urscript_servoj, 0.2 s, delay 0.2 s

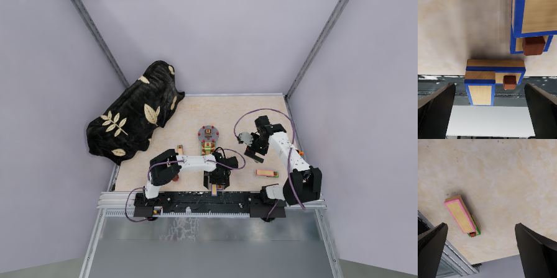R joints 11 76 61 -68 -9 -57, 217 -267 133, 7 18 -98, 93 -38 0, 83. L joints -72 117 80 -57 3 -72, 67 -38 32, -8 2 -100, 0 -100 -2, 83. Camera -150 -21 979, 48 2 -88, 1 -100 -2
servoj([0.1850, 1.3308, 1.0629, -1.1810, -0.1619, -0.9921]) # right
rq_move(11) # right
servoj([-1.2525, 2.0348, 1.4018, -0.9934, 0.0562, -1.2535]) # left
rq_move(12) # left

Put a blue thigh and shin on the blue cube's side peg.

rq_move(9) # right
servoj([-1.2539, 2.0675, 1.3853, -0.9462, 0.0558, -1.2463]) # left
rq_move(9) # left
